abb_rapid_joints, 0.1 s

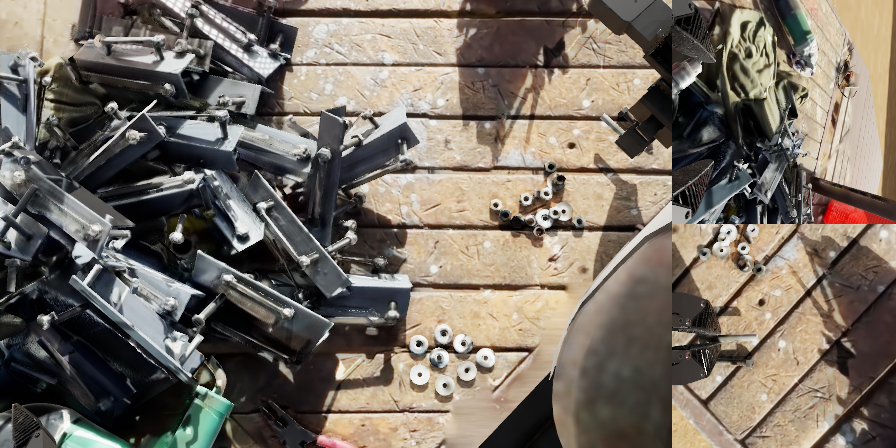R joints -12 -66 72 -120 -105 17 -55, 129 -241 35, 1 0 -100, -4 -100 0, 7. L joints 15 10 42 -110 -13 29 -68, 375 445 199, 74 -32 -59, -39 -92 2, 92. Camera 152 207 1018, 14 -14 -98, -70 -71 0
T_ROB_R: MoveAbsJ [-11.8,-66.3,72.4,-119.8,-104.8,16.8,-55.0], vmax, fine, tool0;
T_ROB_R: g_MoveTo 7.0;
T_ROB_L: MoveAbsJ [15.3,9.6,41.5,-109.6,-13.5,28.7,-68.2], vmax, fine, tool0;
T_ROB_L: g_MoveTo 92.4;

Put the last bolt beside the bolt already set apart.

T_ROB_R: MoveAbsJ [-10.7,-64.9,72.5,-116.8,-104.3,15.6,-53.3], vmax, fine, tool0;
T_ROB_R: g_MoveTo 0.0;
